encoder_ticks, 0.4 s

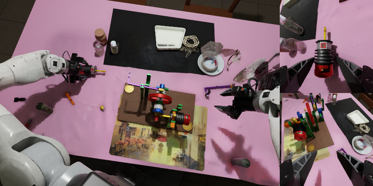R joints 4 -47 -12 -60 42 6 74, 519 -176 206, -2 54 -84, 100 5 1, 56. L joints -39 -11 87 -83 -39 -9 -20, 381 482 32, 45 -20 -87, -84 -42 -34, 63. Camera 152 -5 960, 28 17 -95, 53 -85 0
2088,1516,1911,1361,2522,2115,2893,56,1601,1920,3038,1104,1608,1949,1815,63

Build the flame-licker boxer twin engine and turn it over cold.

2088,1516,1911,1361,2522,2115,2892,55,1799,1776,2921,1282,1393,1893,1595,62
